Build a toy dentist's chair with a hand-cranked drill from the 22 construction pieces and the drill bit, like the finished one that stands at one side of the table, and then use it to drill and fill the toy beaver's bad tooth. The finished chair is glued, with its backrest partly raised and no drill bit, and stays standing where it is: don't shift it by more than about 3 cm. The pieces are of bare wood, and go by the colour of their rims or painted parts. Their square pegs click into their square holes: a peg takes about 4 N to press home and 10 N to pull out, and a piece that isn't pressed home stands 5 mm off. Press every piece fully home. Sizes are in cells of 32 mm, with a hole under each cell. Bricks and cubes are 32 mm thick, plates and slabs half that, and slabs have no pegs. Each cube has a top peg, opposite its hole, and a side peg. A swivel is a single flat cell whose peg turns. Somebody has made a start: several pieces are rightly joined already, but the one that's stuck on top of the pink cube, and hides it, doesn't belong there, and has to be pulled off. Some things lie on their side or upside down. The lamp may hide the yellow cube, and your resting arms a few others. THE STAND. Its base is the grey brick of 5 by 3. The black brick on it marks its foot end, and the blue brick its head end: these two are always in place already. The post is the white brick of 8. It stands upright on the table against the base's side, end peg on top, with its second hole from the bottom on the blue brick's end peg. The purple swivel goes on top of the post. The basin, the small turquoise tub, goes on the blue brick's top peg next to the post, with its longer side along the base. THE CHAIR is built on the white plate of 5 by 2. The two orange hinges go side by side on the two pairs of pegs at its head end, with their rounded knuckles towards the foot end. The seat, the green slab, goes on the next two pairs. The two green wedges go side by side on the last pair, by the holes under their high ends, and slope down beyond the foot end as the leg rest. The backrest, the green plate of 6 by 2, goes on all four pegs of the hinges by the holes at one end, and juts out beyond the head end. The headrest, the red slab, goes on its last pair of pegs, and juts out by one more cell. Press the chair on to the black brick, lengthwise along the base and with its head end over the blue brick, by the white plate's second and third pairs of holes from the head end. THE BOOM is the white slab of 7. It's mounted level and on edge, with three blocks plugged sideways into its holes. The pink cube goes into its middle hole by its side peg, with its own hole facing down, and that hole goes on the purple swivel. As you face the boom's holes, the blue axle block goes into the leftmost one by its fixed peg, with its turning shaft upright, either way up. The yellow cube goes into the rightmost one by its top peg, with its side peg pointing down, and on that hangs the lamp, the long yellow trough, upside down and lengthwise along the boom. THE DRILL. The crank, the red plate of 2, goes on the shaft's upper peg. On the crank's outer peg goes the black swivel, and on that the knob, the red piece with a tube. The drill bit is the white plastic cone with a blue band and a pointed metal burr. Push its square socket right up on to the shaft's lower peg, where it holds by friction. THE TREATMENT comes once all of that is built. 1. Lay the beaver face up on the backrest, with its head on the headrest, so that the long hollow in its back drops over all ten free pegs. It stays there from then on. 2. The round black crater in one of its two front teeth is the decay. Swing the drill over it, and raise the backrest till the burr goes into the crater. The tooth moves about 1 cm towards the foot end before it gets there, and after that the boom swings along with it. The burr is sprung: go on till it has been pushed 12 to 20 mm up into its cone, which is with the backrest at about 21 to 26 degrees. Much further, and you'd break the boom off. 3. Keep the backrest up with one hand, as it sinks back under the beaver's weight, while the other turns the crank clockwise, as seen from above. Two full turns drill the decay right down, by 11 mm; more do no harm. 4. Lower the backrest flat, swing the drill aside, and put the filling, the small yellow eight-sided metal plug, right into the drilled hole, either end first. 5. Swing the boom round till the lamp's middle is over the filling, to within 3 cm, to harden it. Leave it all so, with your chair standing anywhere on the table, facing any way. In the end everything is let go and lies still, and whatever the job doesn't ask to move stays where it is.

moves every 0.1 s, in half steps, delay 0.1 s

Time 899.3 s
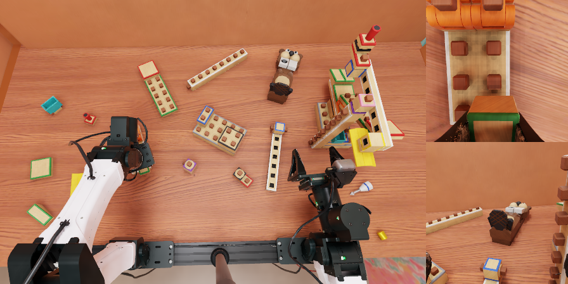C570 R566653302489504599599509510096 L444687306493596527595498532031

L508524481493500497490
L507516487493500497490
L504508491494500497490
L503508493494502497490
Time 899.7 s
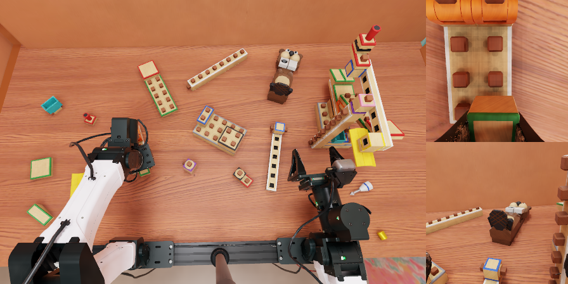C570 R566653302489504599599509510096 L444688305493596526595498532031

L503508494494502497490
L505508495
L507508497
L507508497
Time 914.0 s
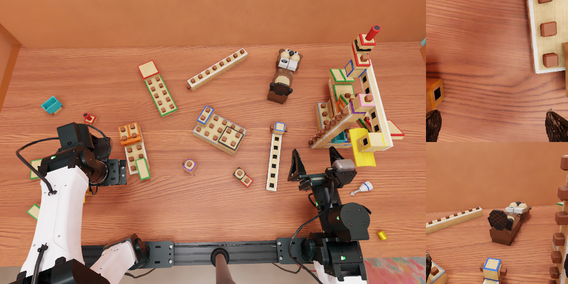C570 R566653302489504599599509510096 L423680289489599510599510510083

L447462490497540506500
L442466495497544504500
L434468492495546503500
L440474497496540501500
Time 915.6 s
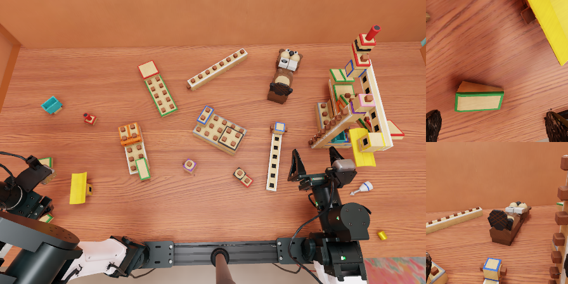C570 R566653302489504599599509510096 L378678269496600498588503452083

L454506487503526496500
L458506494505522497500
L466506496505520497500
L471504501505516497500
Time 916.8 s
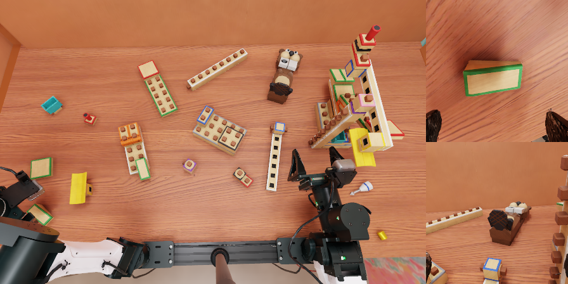C570 R566653302489504599599509510096 L369682263497600498579501438083

L498514510503502494500
L498514510503502494500
L498512510503502496500
L498512510503502496500
L498512510503502494500
L498512510503502494500
L498512510503502494500
L498512510
L496512509
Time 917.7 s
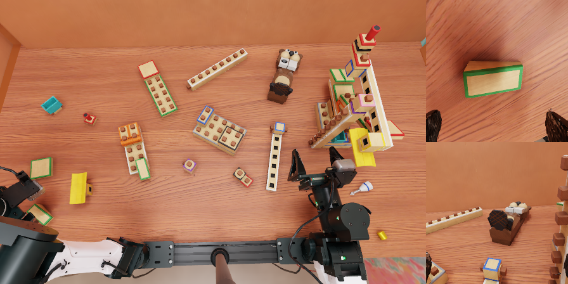C570 R566653302489504599599509510096 L369682263498600497578500438083

L497508507
L495502507
L495502507
L495502507
L495502507
L495502507
L495502507
L495502507
L495502507
L495502507
L495502507
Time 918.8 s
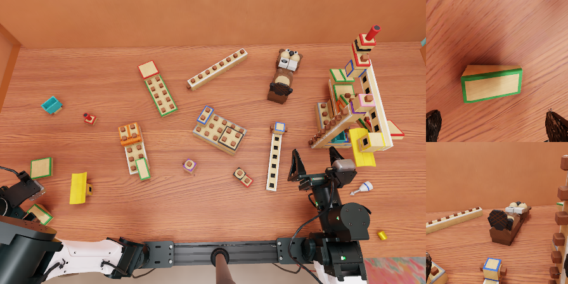C570 R566653302489504599599509510096 L369683263499600498578499438083

L493498505
L493496505
L491494504
L491494504
L498518498502498500500
L503538493500494498500
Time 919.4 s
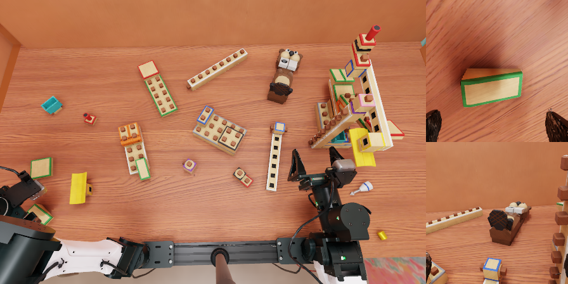C570 R566653302489504599599509510096 L369684264500600499578499438083

L512546490499494494500
L522554490498496489500
L518550493497496493500
L515542495499498496500
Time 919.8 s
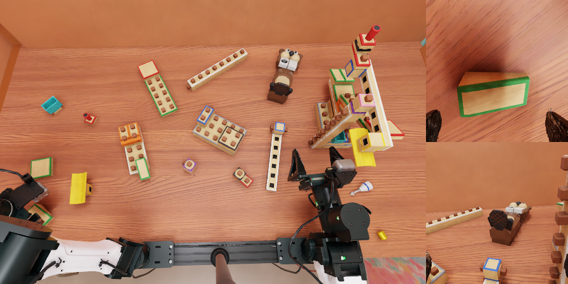C570 R566653302489504599599509510096 L368690263500600499579500439083

L515536495499498496500
L513532496
L513530496
L513530496
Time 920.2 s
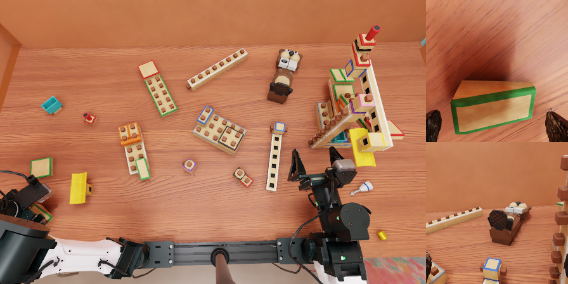C570 R566653302489504599599509510096 L368694263499600500579500439083

L513524496
L511524498498498498500
L506522499
L509520498
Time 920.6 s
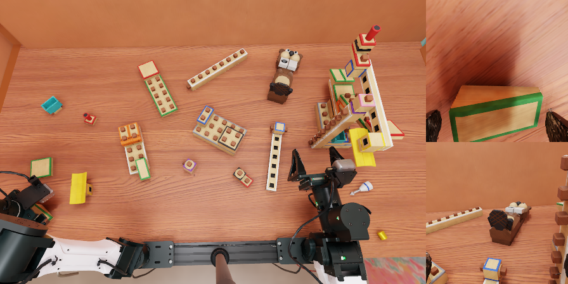C570 R566653302489504599599509510096 L367696264498600500579501439083

L513518496
L513514498
L513512496
L513512496
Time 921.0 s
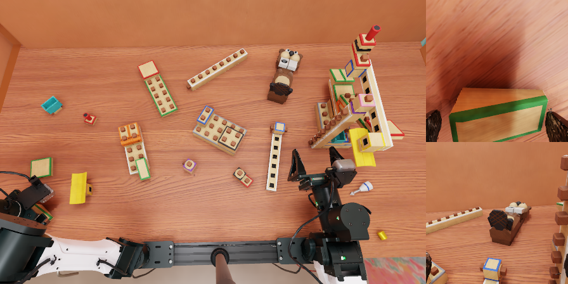C570 R566653302489504599599509510096 L367697264499600500579501439083

L513512496
L513512496
L513512496
L513512496
L511510498
L506506499
L504502501
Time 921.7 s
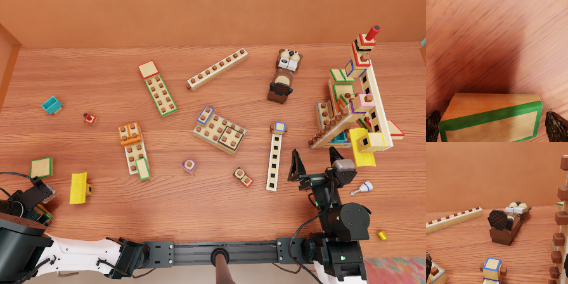C570 R566653302489504599599509510096 L368698263500600499579500439083

hold
hold
L502500500500498500460
L502500500500498500460
L502500500500500500460
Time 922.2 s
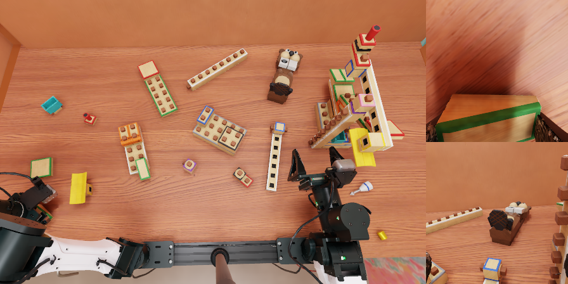C570 R566653302489504599599509510096 L369699263500600499579499439063

L502500500500500500460
L502500500500500500460
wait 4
L498488502502500502490
L493476503501500504490
L499456506
L504438511503502507490
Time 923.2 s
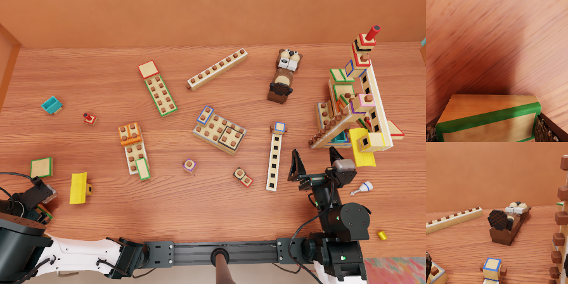C570 R566653302489504599599509510096 L369698263501600499579499439063

L519414520504504509490
L527396531506508513490
L548388537506512513490
L562392538506512513490
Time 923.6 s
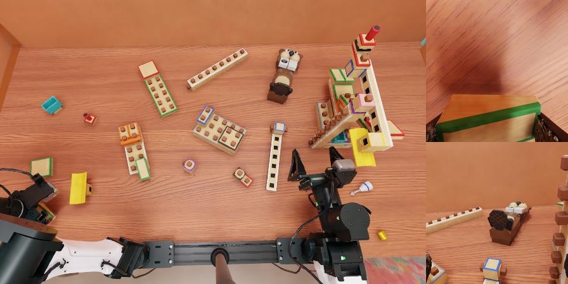C570 R566653302489504599599509510096 L376689264503600498578496437063

L567408535506512511490
L570428529504512509490
L563448522503510505490
L561468534502512502490
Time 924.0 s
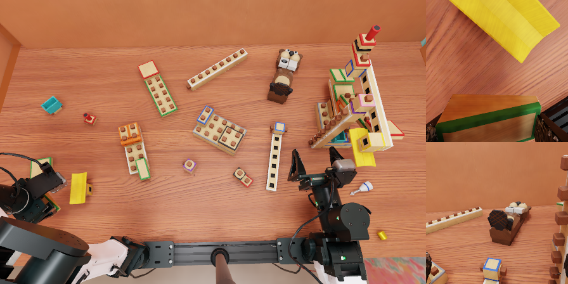C570 R566653302489504599599509510096 L387676269499600500573500431063

L562480548502516502490
L558488550502516502490
L558496550502514502490
L557500551504516503490
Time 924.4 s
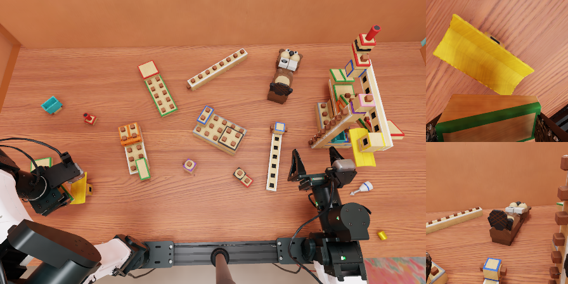C570 R566653302489504599599509510096 L397674276500600499565500424063

L559502554504516503490
L561502554505518505490
L565504553506518503490
L566504549504516503490
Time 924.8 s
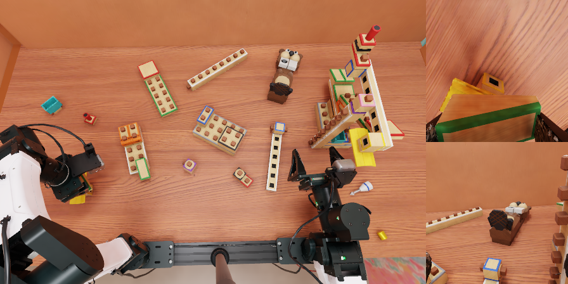C570 R566653302489504599599509510096 L408677285500600499555499417063

L569504543504516503490
L572506540504516503490
L567506533504516503490
L564506526504514503490
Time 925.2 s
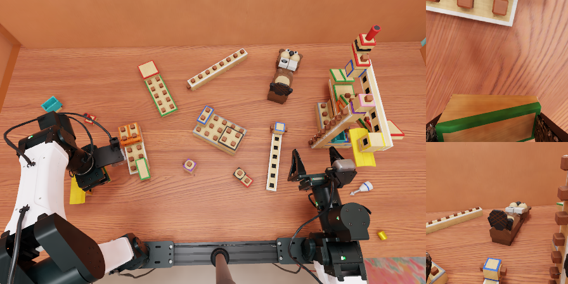C570 R566653302489504599599509510096 L420680292500600499545499411063

L559506521502512502490
L552506516502510500490
L530500512
L525502507502504502490
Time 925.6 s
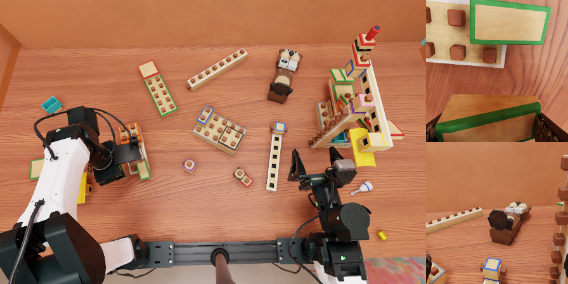C570 R566653302489504599599509510096 L429682295500600499537499407063

L525504507502506502490
L527506507502506500490
L521504506502504500490
L515506505500504502490
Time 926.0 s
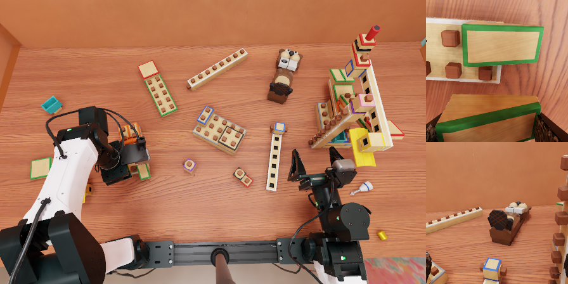C570 R566653302489504599599509510096 L433684296500600499535499406063

L511508504
L509512504
L506510503
L504508503
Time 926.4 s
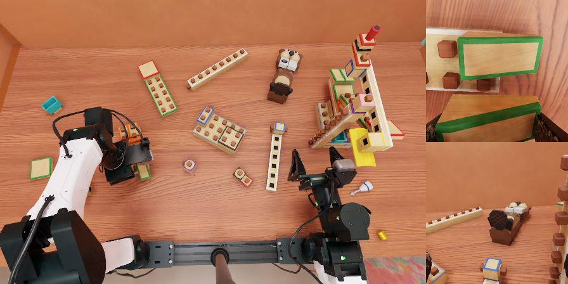C570 R566653302489504599599509510096 L434686296500600499534499406063

L504508503
L504504503
hold
L501498504
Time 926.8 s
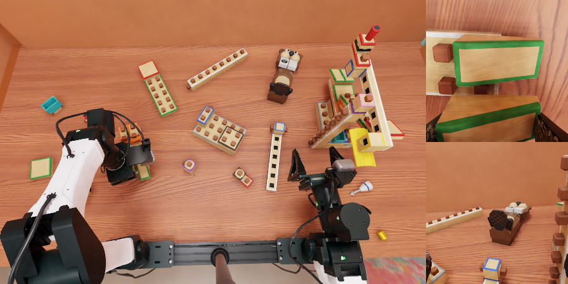C570 R566653302489504599599509510096 L435687296500600499534499406063

L501498504
L501498504
L501498504
L501498504
L499498504
L499498504
L497498504
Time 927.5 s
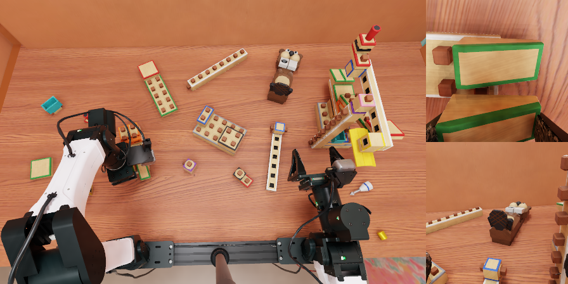C570 R566653302489504599599509510096 L435687296500600498533499406063

L497496504
L497496504
L497496504
L497496504
L497496504
L497496504
L497496504
L497496504
L497496504
L499496504
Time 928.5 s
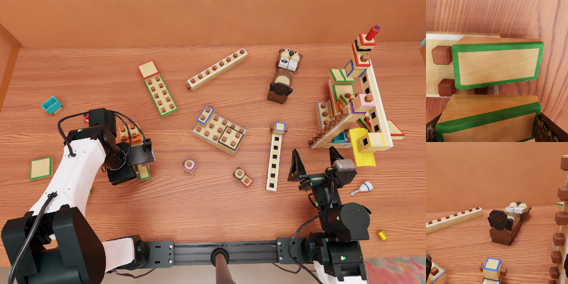C570 R566653302489504599599509510096 L435687296499600498533499406063

L499496504
L499496504
L499496504
L499496504
L499496504
L502502500502504498490
L503506496
L505508495500506498490
L506512491498508498490
L508514487498510498490
L510518488498508498490
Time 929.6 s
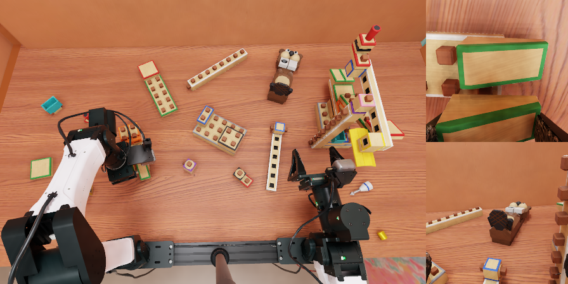C570 R566653302489504599599509510096 L435687297499600500532500405063

L513522486496506497490
L511520486496506497490
L509518483494504497490
L508516481494504497490
